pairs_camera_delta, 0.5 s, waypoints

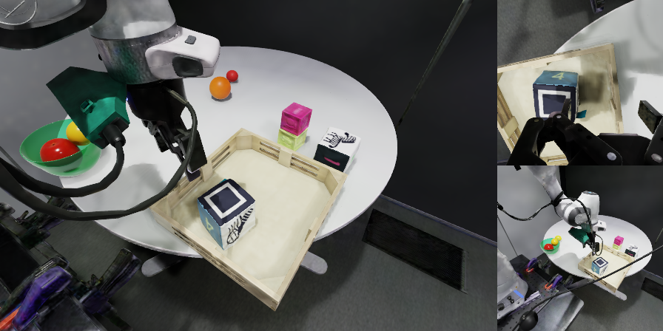R -119 -3 421, 1 69 73, -68 -53 51, 88. Camera 444, 1 -69 -72

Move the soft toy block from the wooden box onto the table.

position x=+73 y=+37 z=-7 rotation rx=-0.4 ry=+0.1 rz=+2.5 grip=-1
